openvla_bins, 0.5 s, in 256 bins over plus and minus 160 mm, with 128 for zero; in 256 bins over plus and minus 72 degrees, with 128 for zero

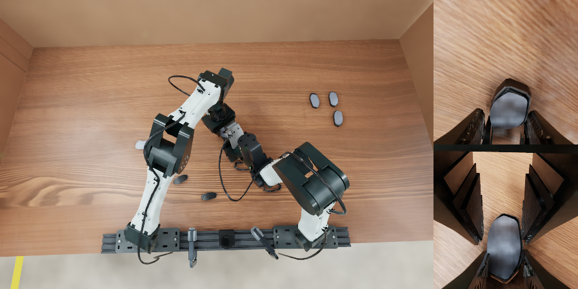R 39 -28 946, -47 -48 74, 81 -56 15, 30. L 21 -50 946, 20 54 82, 80 -57 18, 30. Camera 903, -4 -32 -95

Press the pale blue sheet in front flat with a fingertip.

128 128 128 128 128 128 67 139 124 131 130 130 130 78
